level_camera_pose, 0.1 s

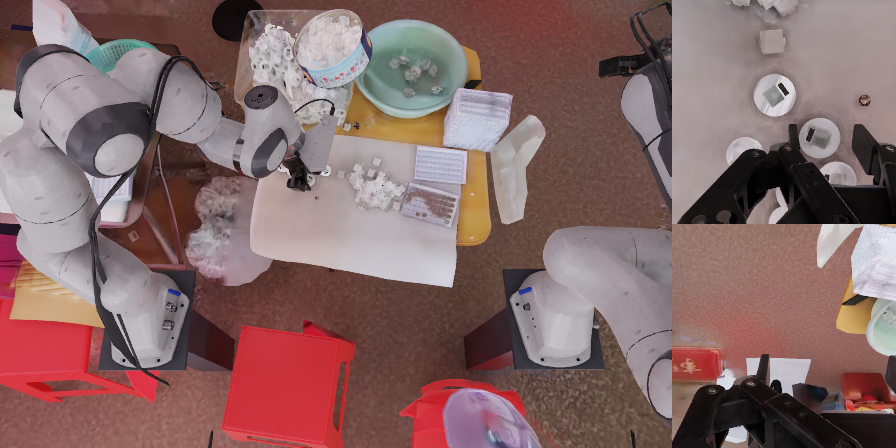R 535 821 618, -2 88 48, -100 -1 -3, 87. L -89 1187 574, 21 98 -5, -22 -1 -97, 46. Camera 1217, -2 93 36, 100 2 0
R634705404498588548400499497087 L478797394521598495478499403046

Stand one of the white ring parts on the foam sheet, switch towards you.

L477799395520598495477500403046
